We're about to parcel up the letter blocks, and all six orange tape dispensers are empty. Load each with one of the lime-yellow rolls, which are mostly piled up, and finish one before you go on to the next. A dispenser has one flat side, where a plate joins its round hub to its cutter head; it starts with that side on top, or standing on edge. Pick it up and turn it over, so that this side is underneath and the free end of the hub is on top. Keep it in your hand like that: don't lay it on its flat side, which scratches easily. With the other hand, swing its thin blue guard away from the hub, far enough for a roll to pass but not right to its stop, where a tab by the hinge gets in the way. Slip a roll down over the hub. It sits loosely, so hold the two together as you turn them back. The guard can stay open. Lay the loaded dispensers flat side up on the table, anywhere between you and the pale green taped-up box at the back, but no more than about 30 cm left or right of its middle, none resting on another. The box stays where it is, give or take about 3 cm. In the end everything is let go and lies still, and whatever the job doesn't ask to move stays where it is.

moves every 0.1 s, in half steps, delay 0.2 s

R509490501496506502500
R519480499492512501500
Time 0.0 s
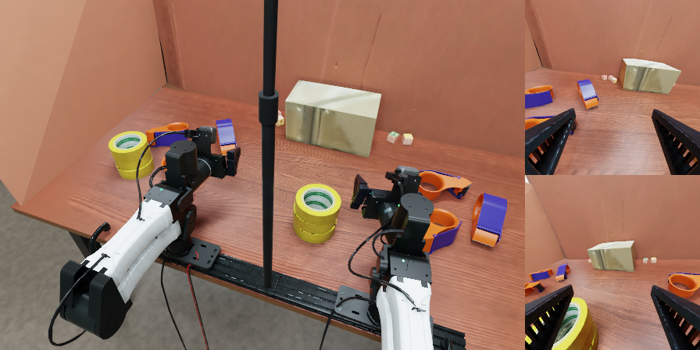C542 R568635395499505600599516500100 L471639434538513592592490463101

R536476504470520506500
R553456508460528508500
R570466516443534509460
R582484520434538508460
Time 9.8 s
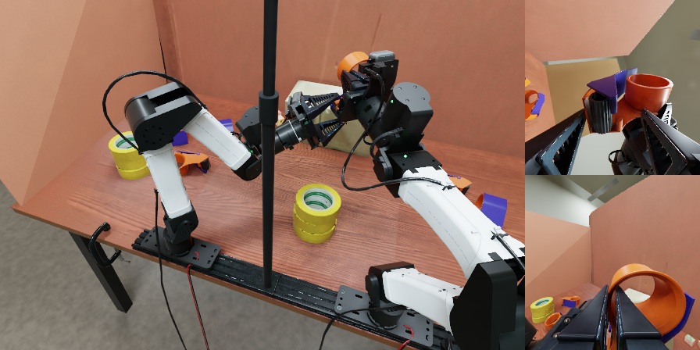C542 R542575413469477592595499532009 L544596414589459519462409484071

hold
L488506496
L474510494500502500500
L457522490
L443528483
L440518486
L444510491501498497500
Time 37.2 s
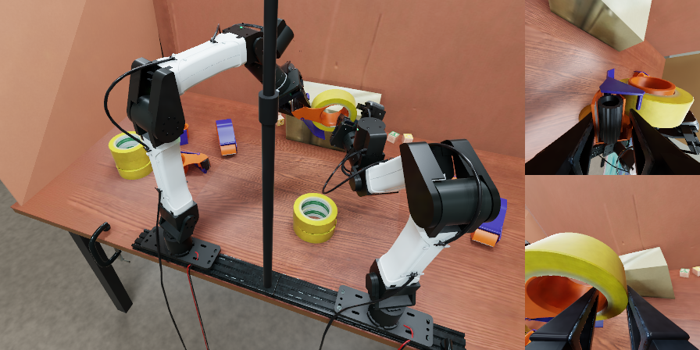C542 R554620441496501600592538503033 L526613440561578517579440487041

R505490507502502490490 L502500499498500501516
R502490506502500490471
R500490506502500490471
R500490506502500490471
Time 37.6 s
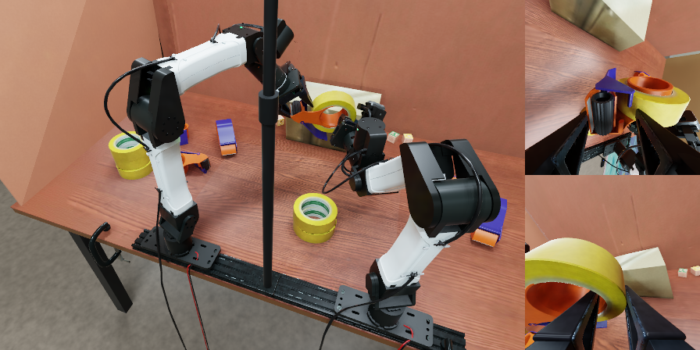C542 R555620441497502600593537502030 L525614440560578517580441488058

R502492504501500493490 L504494498499502498500
R502496504 L506490498500504496500
L492468497501506493500
R499498503 L479446496501508491500
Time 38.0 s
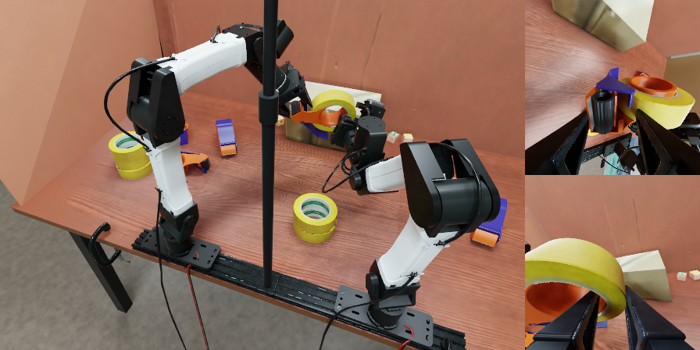C542 R555619442497500600594534503029 L525614440560578517580441488058

R498496512498500510490 L466430491503506492500
R498488520496500521490 L463422489505504491500
R493476544485502543490 L458458494
R489464567477504559490 L468484502503498503500
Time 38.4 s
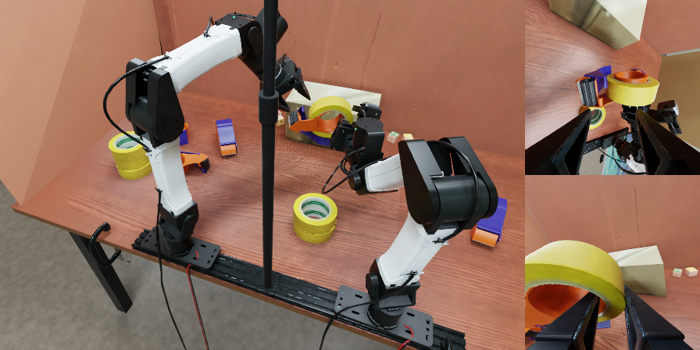C542 R555627443497512599596529499028 L521605437564576514577438487058

R483482574463510572490 L477504507501496508500
R476502571450516577490 L479510513502494510500
R472512557443524580490 L485510511504496509500
R470510552440530579490 L490512508504496509500
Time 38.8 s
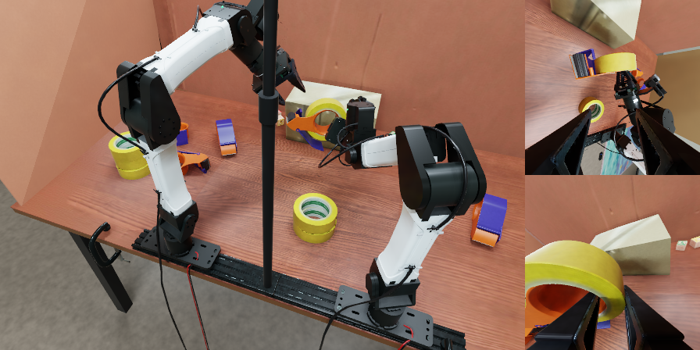C542 R553636452496545589589543482028 L519601436565575514576437487058

R466500543440538579490 L490514506504496509500
R464498539439544578490 L489514509504496509500
R469496528438554574490 L487514510504496509500
R471500523436562570490 L487514510504496509500
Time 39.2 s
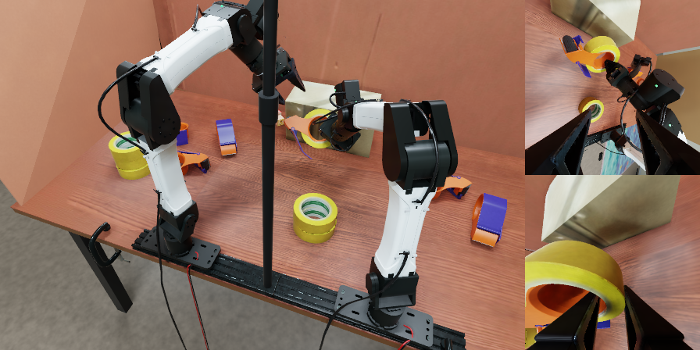C542 R549649454490582556571546446028 L519601436565575514576437487058

R478512509434568560490 L487514510504496509500
R486522502431572553490 L487514510504496509500
R494538492440564538490 L489514509504496509500
R500550489453554526490 L492512506501498508500
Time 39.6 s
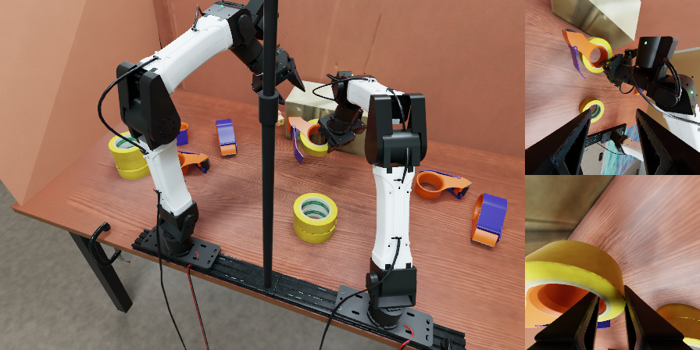C542 R547656451480597516542523412028 L519601437564575515577437487058

R498530496475540517490 L493510503
R494508507490528513490 L496506502
R492482512502522510490 L501504502
R493474514504518509490 L503504501
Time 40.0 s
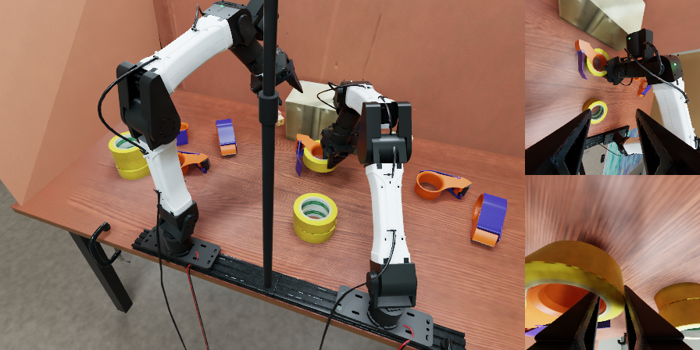C542 R549668448475597497526504404028 L517602437561577516579440487058

R495474513504518509490
R495474513505518507490
R495474515505518507490
R495474513505516507490
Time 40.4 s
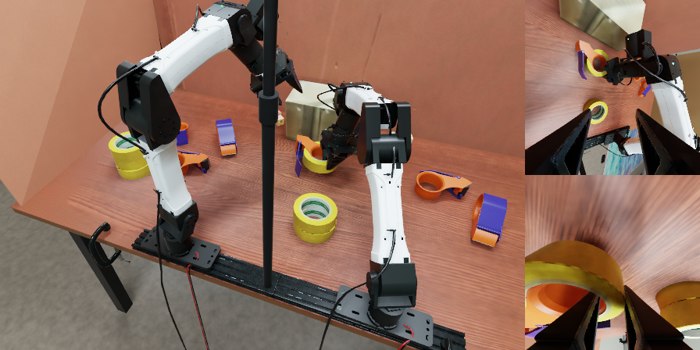C542 R548668448474597497525503403028 L517602437561577516579440487058

R496476512505514507490
R498478512504510505490
R499480509505506502490
R498482505
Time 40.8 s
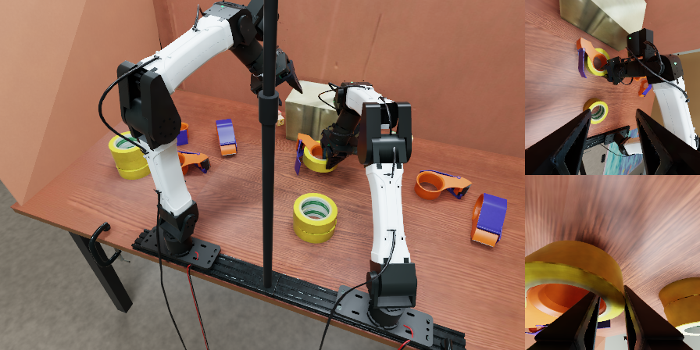C542 R548667449472596498520504402028 L517603438561578516579440487058

R498488501
R497488499
R499488498
R499490498
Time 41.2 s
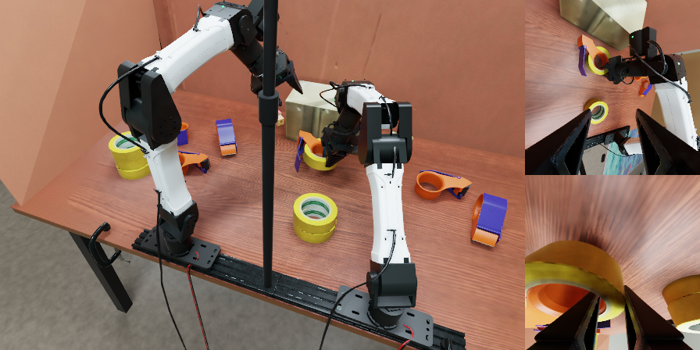C542 R548666450472596500518505402028 L517603438561578516579441487058

R499490498
R499494498
R498502496
R498506496
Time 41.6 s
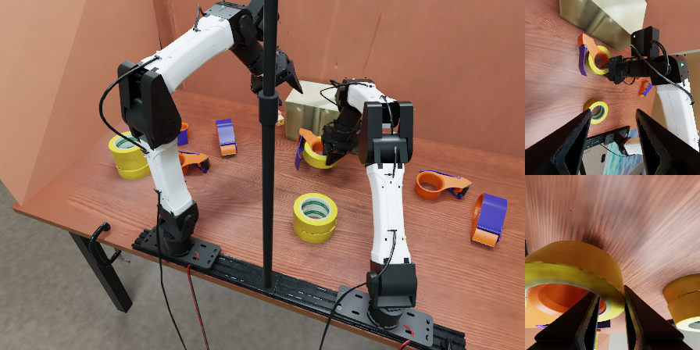C542 R548664450472596502518507402028 L518603438561578516579440487058

R500506496
R500506496
R500506496
R500506496
R501506497
R501504497
hold
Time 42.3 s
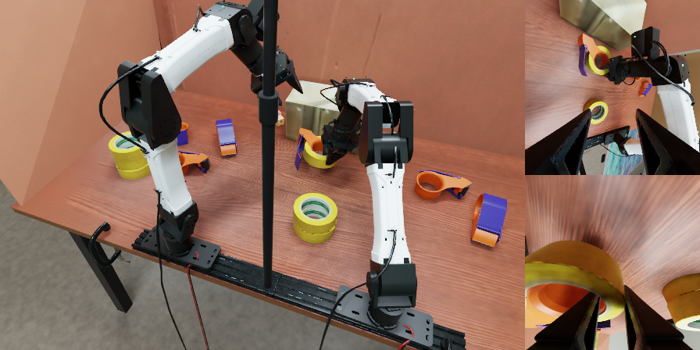C542 R548664450472596501518506402028 L518603438561578516579440487058

hold
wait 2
R498500496496510502490
R497500493495518504490
R498514494492530506490
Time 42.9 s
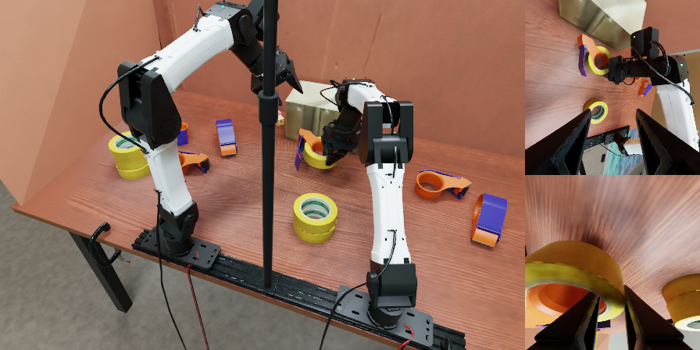C542 R548665449472596500517505402028 L518603438561578516579440487058

R497522497492538508490
R496536500490534508490
R498548496490528506490
R500542500493518505490
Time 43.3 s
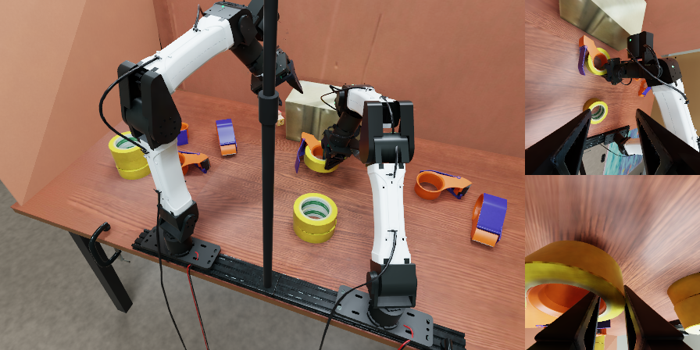C542 R547670449471596501506503400028 L518603438561578516579440487058

R502538499493512505490
R502528499495510504490
R501526502495508504490
R502506504499506503518
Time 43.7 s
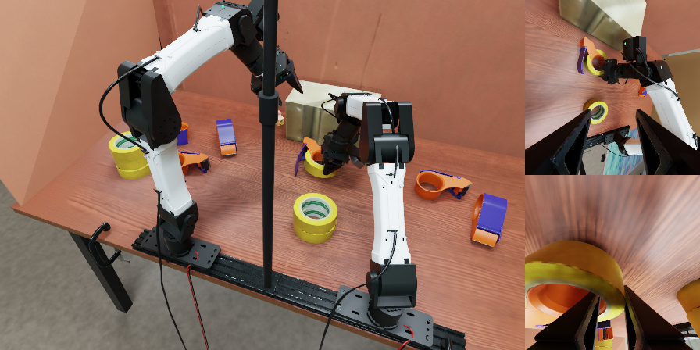C542 R547674449470595503501503400028 L518603438561578516579440487058

R503484512503504503518
R510470513506502500515
R520462516507500495500
R541456500506486489500
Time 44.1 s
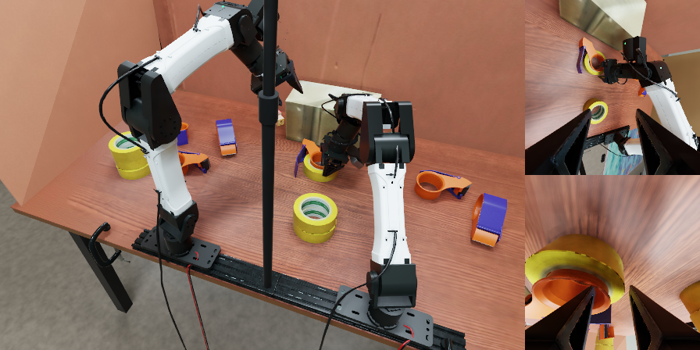C542 R547672450469595505500505400044 L518603438561578516579440487058

R562456483504472483500
R596468471511446476500
R622480470524424468500
R644496461527406461500
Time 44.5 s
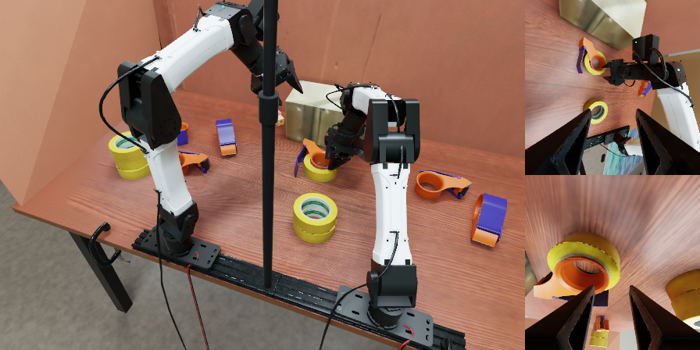C542 R552663448470595504512508401044 L518603438561578516579440487058

R655512450527396456500
R655528450524390453493
R650536450519388453493
R647532447517388447500
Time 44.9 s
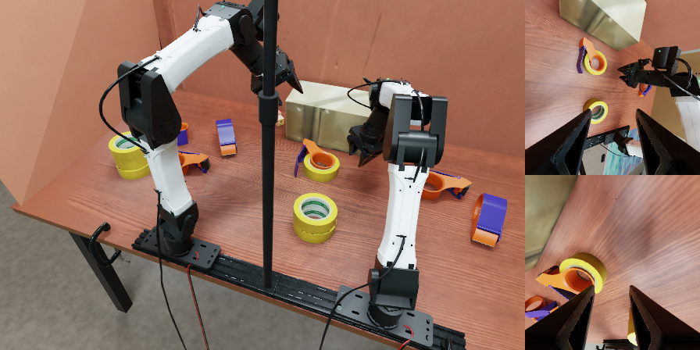C542 R575659442483597515555522420042 L518603438561578516579440487058

R646526441515388444500
R642516434511394439500
R639510433506402437500
R616520445500426444500
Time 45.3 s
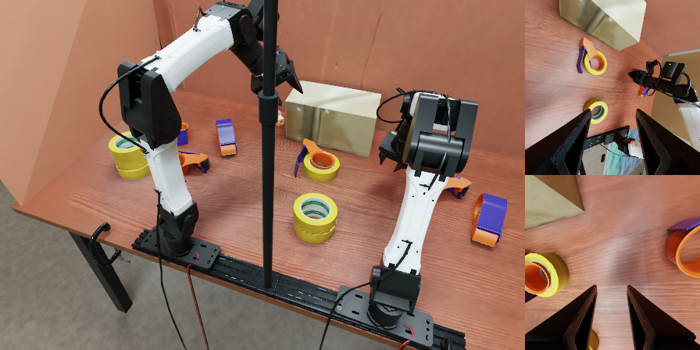C542 R602660435501596529594509467038 L518603438561578516579440487058

R598530459498448453500
R563544474492470471500
R538550482489486485500
R519544488491494493500
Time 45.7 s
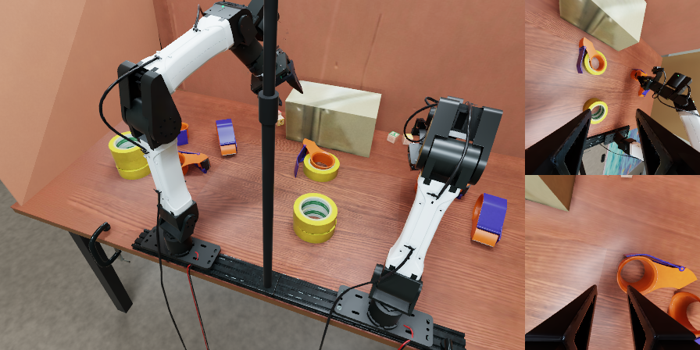C542 R616659431514591538599488492038 L518603438561578516579440487058

R510542487488500498500
R508542484487502501500
R508540484487504501500
R506542484487504501500
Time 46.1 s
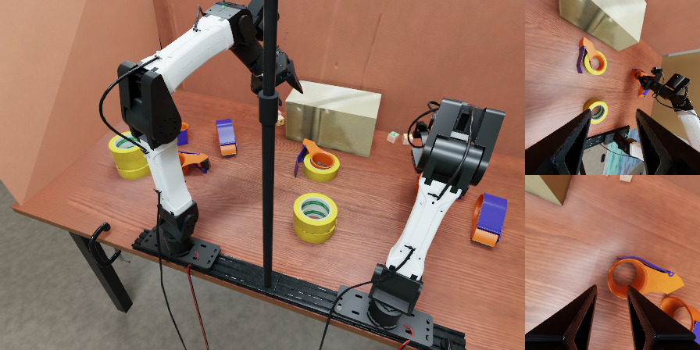C542 R617660432516591539599485495038 L518603438561578516579440487058

R506540484487506501500
R505540485488504503500
R504536490490504502500
R502528490493502503500
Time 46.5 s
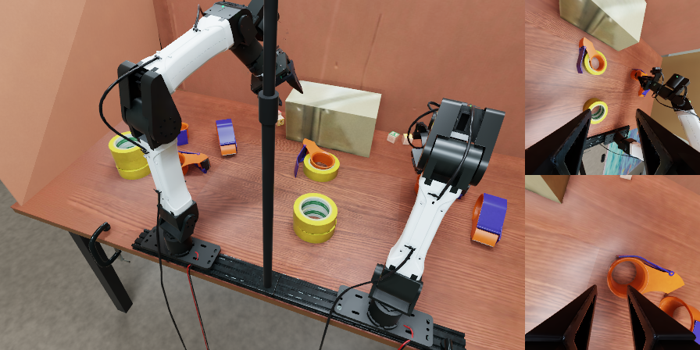C542 R618661431516591537599484495038 L518603438561578516579440487058

R500514496
hold
hold
hold
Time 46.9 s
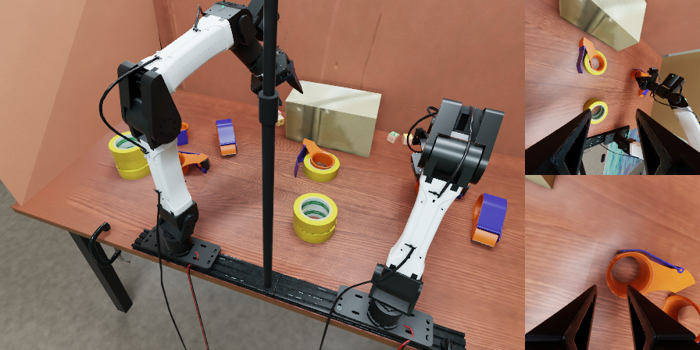C542 R618664430516593534599485495038 L518603438561578516579440487058

R496510512499502503500
R494520526500502504500
R495536535498504505500
R501538545500504504500
R503532549
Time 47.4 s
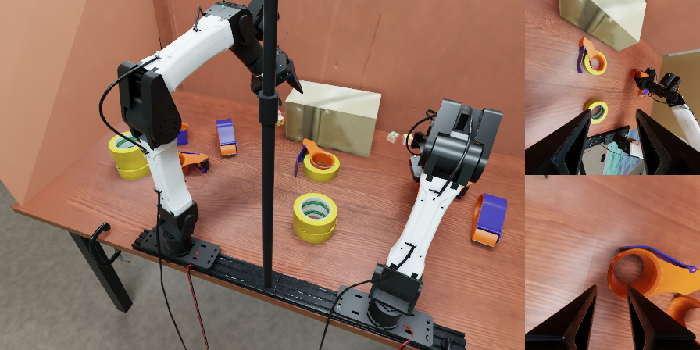C542 R618672429513595529599489494038 L518603438561578516579440487058

R502530547
R501516534504500500500
R501508523
R503496518504500498462
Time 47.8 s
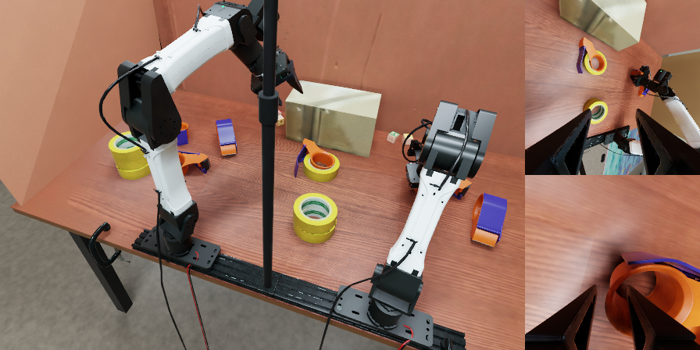C542 R618679432512595528599490493038 L518603438561578516579440487058

R505492513504500498462
R505480513506500498487 L502504504500496500500
R508466518509500496489 L503510507497492499500
R504466520509500496489 L519520520500486494500
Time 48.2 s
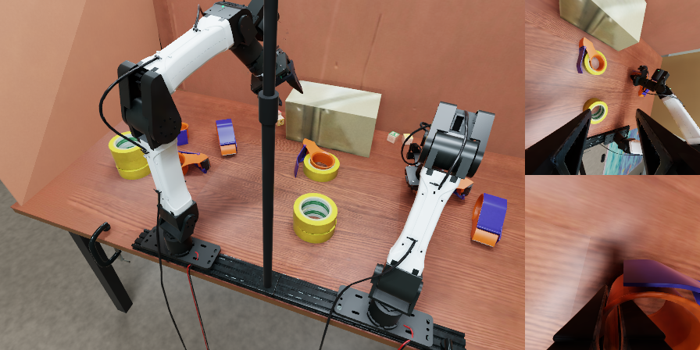C542 R619681432512596527599489493012 L518602438561577516579440488058

R502466521509498496489 L535532531502480490500
R501446532515498500490 L548546532503476486500
R498426542519496505490 L557546532505474481500
R488398548522502512490 L558538525507472475512
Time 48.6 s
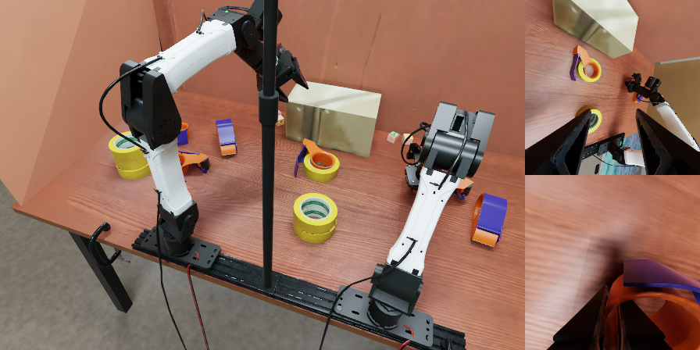C542 R618681432511596526599490493012 L527604445568569525572432490058

R483372557527510517490 L554532521505472472512
R470348563536532524490 L547526513504472468506
R457326568543552530490 L541518509503472466500
R440302575551566535490 L535514501500472463500
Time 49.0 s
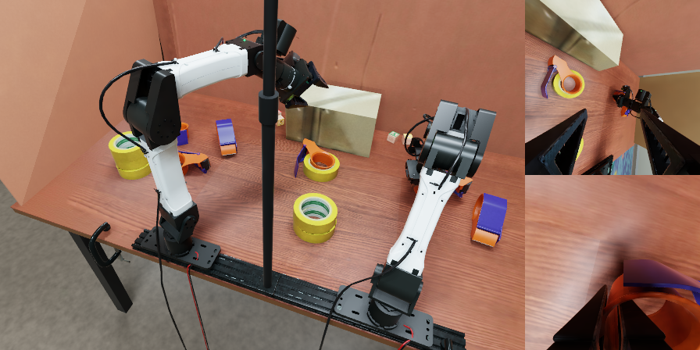C542 R616674434504596527599500487012 L538607450576553536560421491069

R423286586558570541490 L531510496499474461500
R419288575560570544490 L523510488496474458500
R426296557556570550490 L519508483495476457500
R424294547556564555490 L510506476491480454500
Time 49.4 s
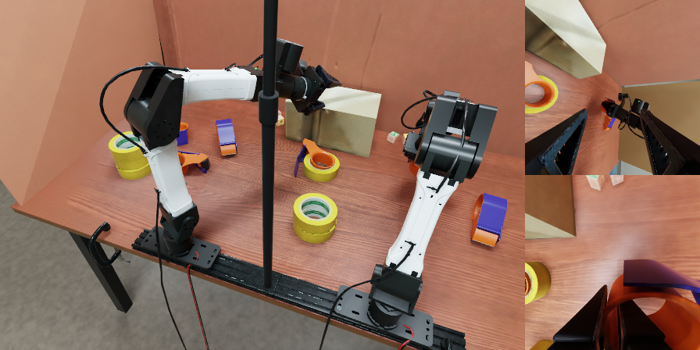C542 R607652443501590544588521457012 L548607450583531546539408491069

R416286548559558558490 L504506472491482452500
R404274545561550563490 L497508467486484452500
R398268536561544568490 L493510462484488452500
R397266524558536571490 L485514459482490451500
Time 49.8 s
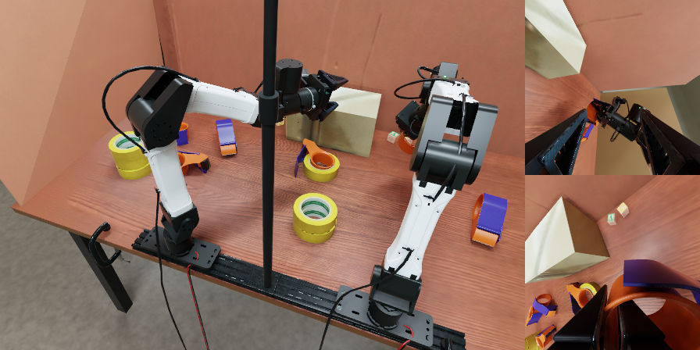C542 R597630449497578563561551440012 L552603446586504552509401491069

R397268513557530574490 L480518457479494450500
R393268499554524577490 L478520453477500451500
R392268487551518580490 L477518451478504453500
R395274477549508575490 L486508460484506461500
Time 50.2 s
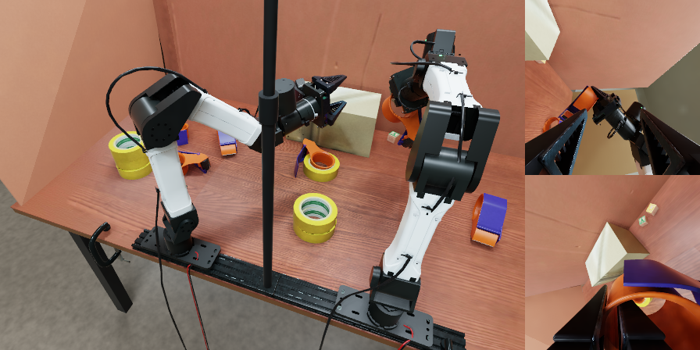C542 R582601454488555582523582448012 L550597436581473551471404495069

R398282469546502568490 L496502469487506469500
R414320465538496549490 L504512488491502484500
R430352462534492534490 L507522497491500495500
R453390465526494520490 L503520503494498500500
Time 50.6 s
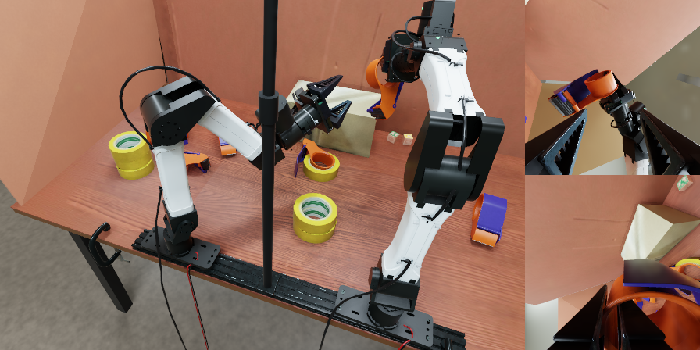C542 R570579454479536591494592462012 L550594431578460549455411500069

R465412469522494510490 L498510501
R471420471519494505490 L497504499
R472420470520494502490 L497504497
R474422470520492500490 L497504497
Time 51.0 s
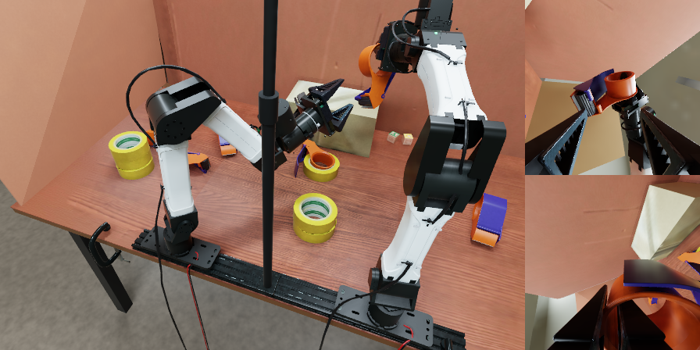C542 R569576454477533592488592464012 L551596432578462550455411501069

R474422470520492500490 L497504497
R478428473519494499490 L497504499
R483450481514496498490 L498506501
R492480492506498500490 L498506501
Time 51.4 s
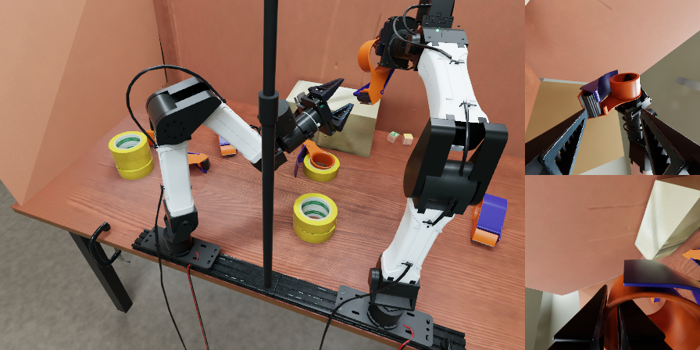C542 R566569451475527593489595470012 L550595431577461550454411501069

R500506504 L497506499
R503514507 L499506498
R503514507 L499508498
R503514507 L499508498
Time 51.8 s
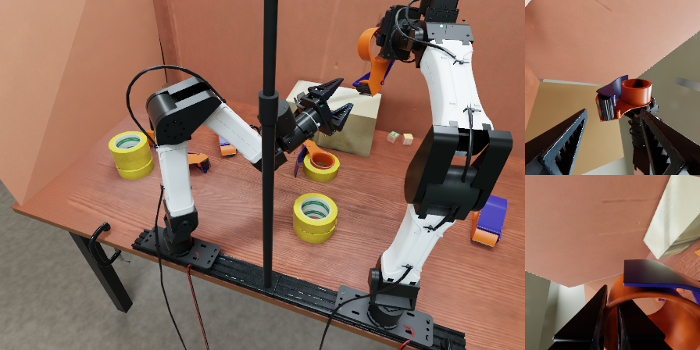C542 R565564449474523594489596474012 L550595431577461551454411501069

R503514507 L500506500
R503512507
R503512507
R503512507
R502510506
R502508504
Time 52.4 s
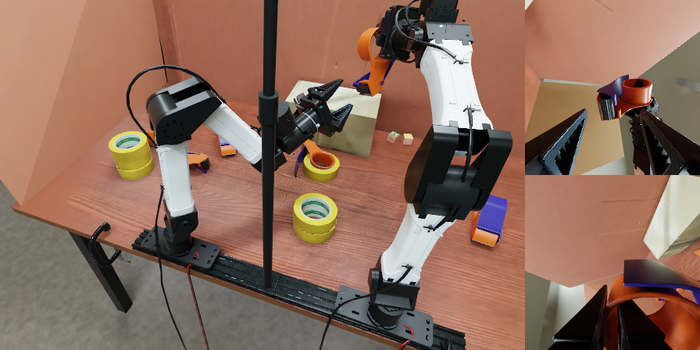C542 R565565449474523594489596473012 L550596431577461551454411501069

R501506502
R503504501
R501504502
R503504501
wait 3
L502496499497502499500
L504490500496502495500
L512486493493504494500
L521482487491506493500
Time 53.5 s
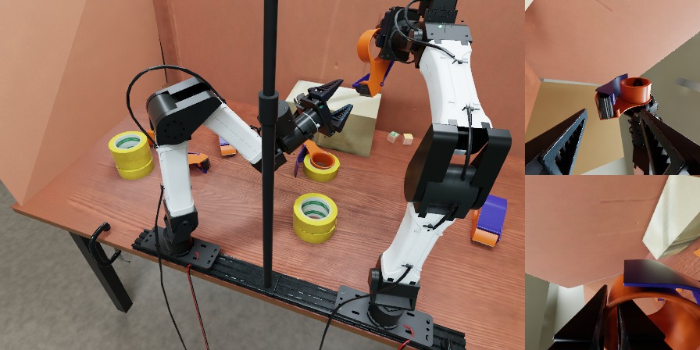C542 R565566450474524594489596473012 L550596431577462551454411503069

L531472481492512490500
L538458477495514487500
L543444495498510486500
L546438511501506487500
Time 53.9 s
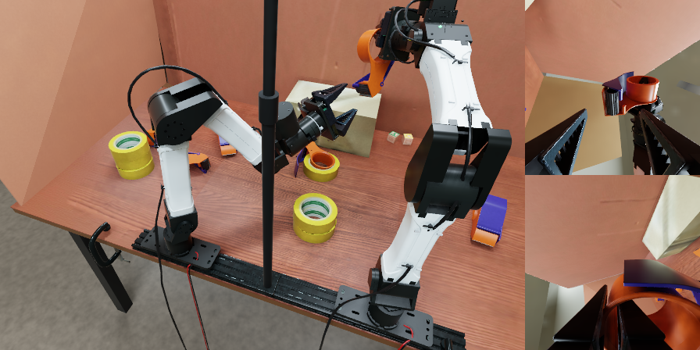C542 R565566450474524594489596473012 L555596428579463549453412510069

L544444527501502491500
L544452532501500493500
L535466520500500496500
L526478511
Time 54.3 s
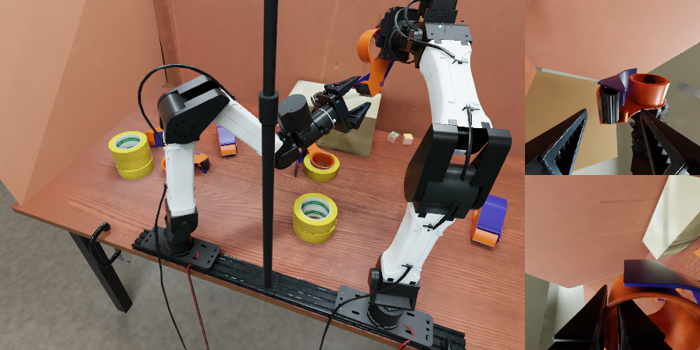C542 R565566450474524594489596473012 L563592431579463548452413512069

L513478505
L506472504
L502466506501500493500
L502464504503500492500
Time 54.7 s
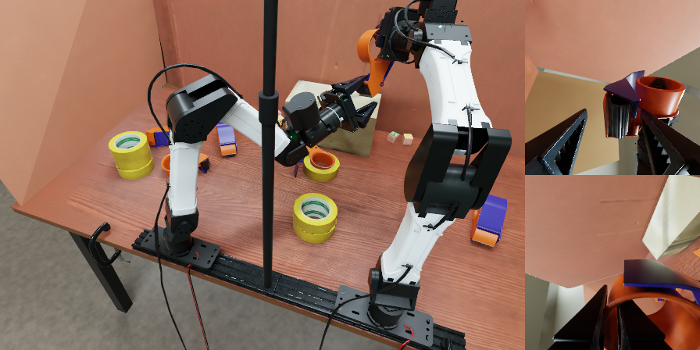C542 R565566450474524594489596472012 L565594432580465549454412513069

L502464504503500492500
L502464504503500492500
L500472504
L499486503
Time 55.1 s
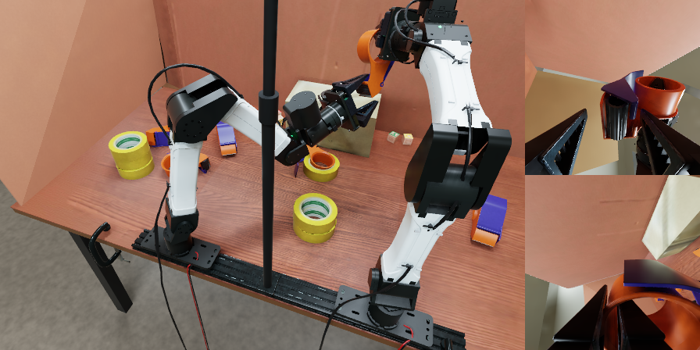C542 R565566450474524594489596472012 L565591432579463548452413512069

L500492500
L499494498
L499494498
L499496498
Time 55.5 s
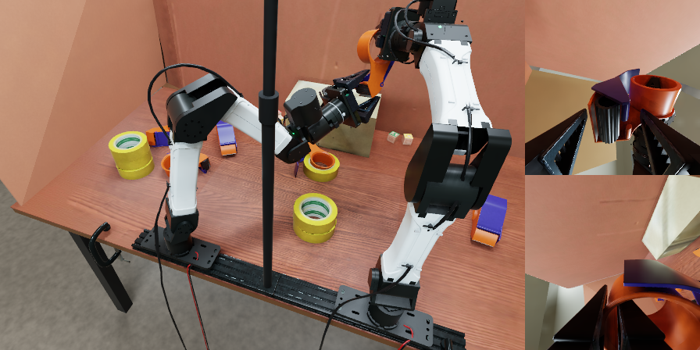C542 R565566450474524594489595472012 L565590432579462548451414512069

L499496498
L499496498
L499496498
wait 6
L497500499
L496502500
L495504498500500500460
L492506497500500500460
L492506497500500500460
L492504497503500501461
